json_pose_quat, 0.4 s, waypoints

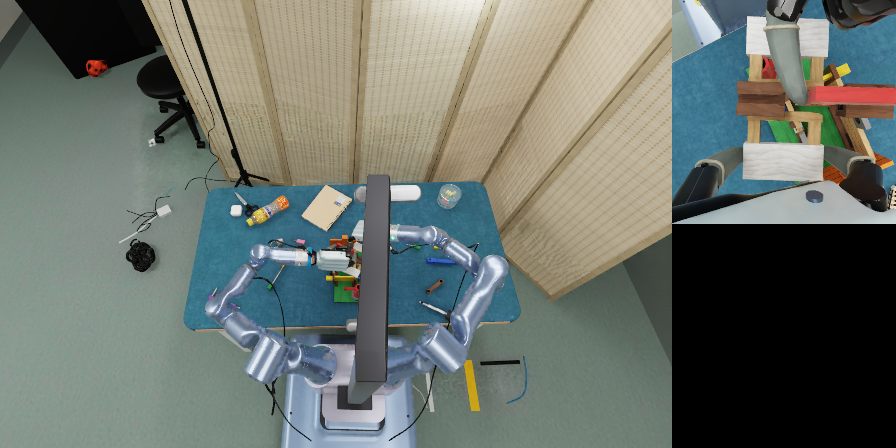R 414 -43 211, -28 10 -96, 43 90 -3, 65, tips -5 56 135, -4 139 143, -12 86 85, -30 86 81, -49 91 78. L 390 22 252, 76 -39 -52, -45 -89 2, 65, tips -8 54 136, -8 139 145, 5 86 85, 23 87 81, 41 93 78. Camera -154 43 1403, 49 1 -87, -1 -100 -1
{"right": {"position": [0.414, -0.043, 0.211], "rotation": [0.148, -0.219, -0.964, -0.018], "gripper": 0.065, "thumb": [-0.005, 0.056, 0.135], "index": [-0.004, 0.139, 0.143], "middle": [-0.012, 0.086, 0.085], "ring": [-0.030, 0.086, 0.081], "little": [-0.049, 0.091, 0.078]}, "left": {"position": [0.390, 0.022, 0.252], "rotation": [0.120, 0.850, -0.198, 0.473], "gripper": 0.065, "thumb": [-0.008, 0.054, 0.136], "index": [-0.008, 0.139, 0.145], "middle": [0.005, 0.086, 0.085], "ring": [0.023, 0.087, 0.081], "little": [0.041, 0.093, 0.078]}}

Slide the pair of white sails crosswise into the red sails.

{"right": {"position": [0.418, -0.035, 0.211], "rotation": [0.149, -0.219, -0.964, -0.018], "gripper": 0.020}, "left": {"rotation": [0.120, 0.850, -0.197, 0.473], "gripper": 0.021}}
